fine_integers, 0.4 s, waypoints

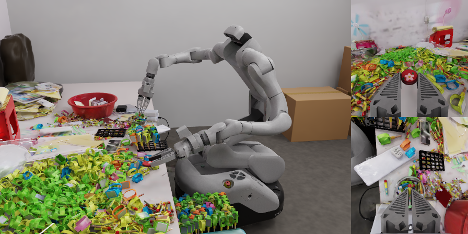R 467 -402 87, 33 10 -94, 90 -33 28, 8. L 601 358 123, 94 -11 -32, -15 -98 -10, 56. Camera 972 1692 839, -32 -88 -34, -94 34 0
46698,-40196,8711,24231,17514,5020,794,60146,35784,12343,25403,-2851,18248,5637

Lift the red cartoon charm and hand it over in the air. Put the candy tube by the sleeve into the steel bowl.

46609,-40391,7535,24215,17514,4995,477,58016,31956,13657,25106,-4015,18430,5219
